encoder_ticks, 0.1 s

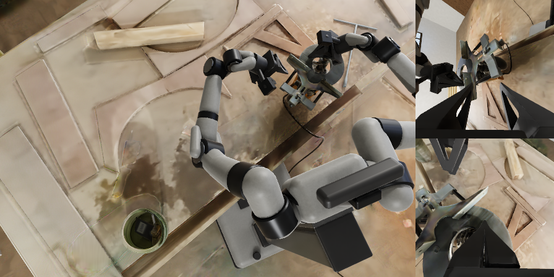R joints 22 78 32 -131 38 27 -64, 412 -248 265, 23 67 -71, 94 -34 -1, 0. L joints -30 12 -34 -79 -5 -63 -91, 382 -105 281, -43 -68 -60, -10 69 -71, 53. Camera 69 322 1410, 18 -10 -98, -40 -92 2
2295,2933,2416,558,2483,2354,1317,0,1705,2180,1666,1153,1988,1333,1013,53

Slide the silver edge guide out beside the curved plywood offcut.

2315,2942,2400,568,2476,2369,1317,0,1656,2167,1631,1084,1894,1269,991,54
